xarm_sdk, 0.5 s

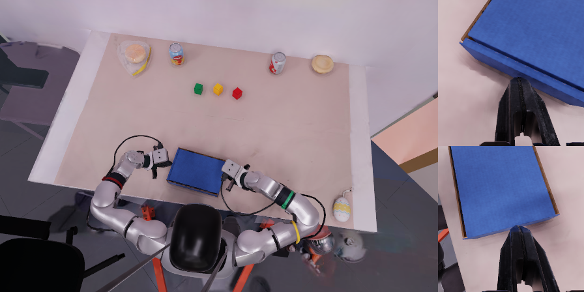R 259 -58 85, 27 60 -76, 91 -41 0, 0. L 296 174 36, 20 -68 -71, -96 -30 1, 0. Camera 2 -39 1057, 36 2 -93, 10 -99 2
right.set_servo_cartesian([259.4, -57.5, 85.0, 179.7, -40.9, 66.3])
right.set_gripper_position(0)
left.set_servo_cartesian([296.4, 174.5, 35.5, 179.4, -45.0, -72.3])
left.set_gripper_position(0)

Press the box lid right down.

right.set_servo_cartesian([267.6, 11.7, 85.4, 181.1, -39.7, 65.2])
left.set_servo_cartesian([309.4, 199.8, 79.3, 179.1, -42.1, -65.8])
left.set_gripper_position(611)
